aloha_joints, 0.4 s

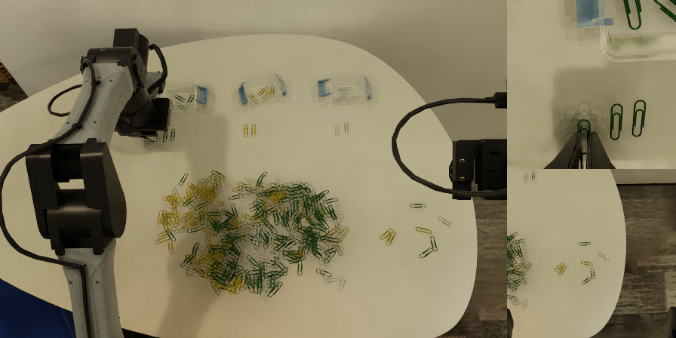R joints -14 78 98 -85 -5 -12, 273 -281 293, 43 -1 -90, -1 -100 0, 98. L joints 2 138 118 -65 0 2, 488 241 23, 9 0 -100, -2 -100 0, 7. Camera 3 -5 853, 44 4 -90, 2 -100 -4
[0.028, 2.414, 2.063, -1.134, -0.002, 0.041, 0.07, -0.238, 1.358, 1.703, -1.479, -0.095, -0.208, 1.00]

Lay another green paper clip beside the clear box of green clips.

[0.019, 2.415, 2.050, -1.096, 0.001, 0.015, 0.05, -0.238, 1.358, 1.703, -1.479, -0.095, -0.208, 1.00]
